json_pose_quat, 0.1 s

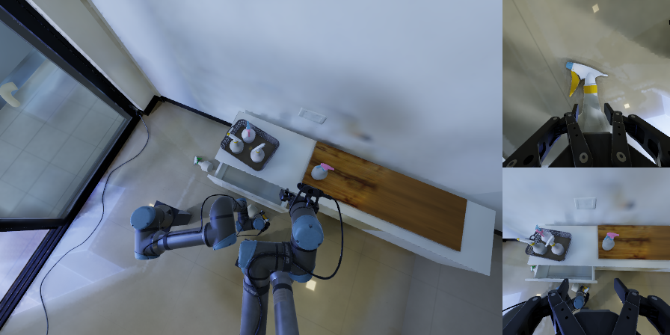R 366 -360 858, 48 2 -88, 1 -100 -2, 88. L 236 -256 52, 13 6 -99, -91 40 -10, 56. Camera 205 -219 1640, 24 10 -96, 37 -93 0
{"right": {"position": [0.366, -0.360, 0.858], "rotation": [0.009, -0.969, -0.003, -0.249], "gripper": 0.088}, "left": {"position": [0.236, -0.256, 0.052], "rotation": [0.074, -0.549, 0.833, -0.010], "gripper": 0.056}}

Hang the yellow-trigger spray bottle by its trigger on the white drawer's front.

{"left": {"position": [0.238, -0.255, 0.038], "rotation": [0.074, -0.548, 0.833, -0.010]}}
